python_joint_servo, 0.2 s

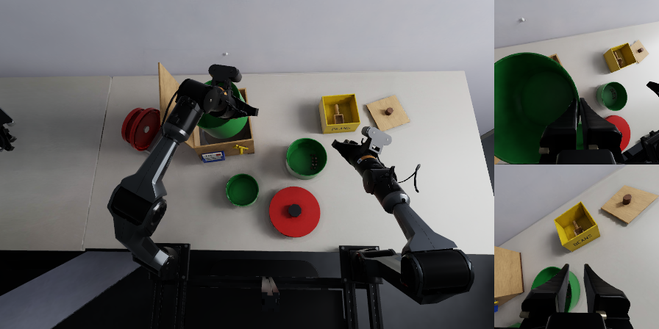R joints 6 80 -33 5 4 28, 343 -266 147, 70 7 -71, -30 -87 -38, 21. L joints -26 106 -104 -7 63 -11, 403 70 281, 39 -32 -86, -31 -93 20, 4. Camera -1 1 1031, 30 5 -95, 1 -100 -5
right.servo_j([0.096, 1.397, -0.577, 0.089, 0.064, 0.491])
right.gripper.move(0.021)
left.servo_j([-0.462, 1.853, -1.821, -0.121, 1.098, -0.186])
left.gripper.move(0.004)

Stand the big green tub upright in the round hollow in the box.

right.servo_j([0.085, 1.462, -0.571, -0.052, -0.080, 0.434])
right.gripper.move(0.022)
left.servo_j([-0.535, 1.979, -1.898, 0.109, 1.122, -0.224])
left.gripper.move(0.000)
